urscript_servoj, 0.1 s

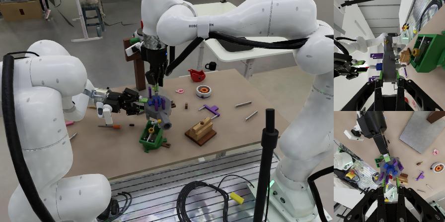R joints 7 8 45 -94 -4 98 9, 360 48 278, -4 1 -100, 72 -70 -3, 36. L joints -4 17 -3 -124 -72 77 -126, 388 97 169, -48 -88 -1, 0 1 -100, 41. Camera -397 231 834, 72 -21 -66, -28 -96 0
servoj([0.1301, 0.1357, 0.7905, -1.6348, -0.0664, 1.7089, 0.1640]) # right
rq_move(149) # right
servoj([-0.0741, 0.3026, -0.0513, -2.1724, -1.2555, 1.3397, -2.2038]) # left
rq_move(135) # left

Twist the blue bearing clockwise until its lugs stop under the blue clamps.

servoj([0.1482, 0.1516, 0.7948, -1.6216, -0.1100, 1.7178, 0.1662]) # right
rq_move(147) # right
rq_move(251) # left
